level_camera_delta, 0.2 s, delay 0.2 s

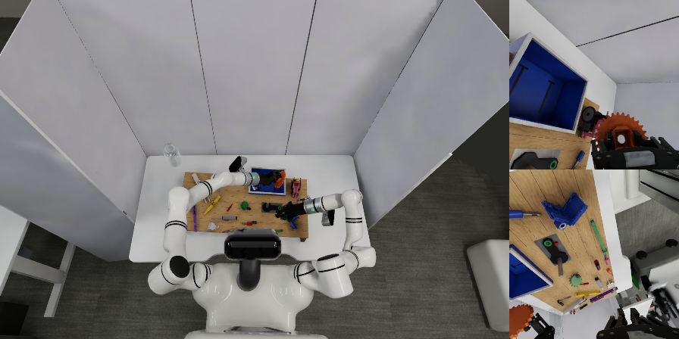R 127 1213 457, -78 63 3, -24 -25 -94, 14. L 125 1254 648, 74 58 33, 53 -81 24, 35. Camera 1510, 2 87 48, 100 -2 0

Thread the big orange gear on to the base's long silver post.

R500500500500500500499 L497509489522517524465
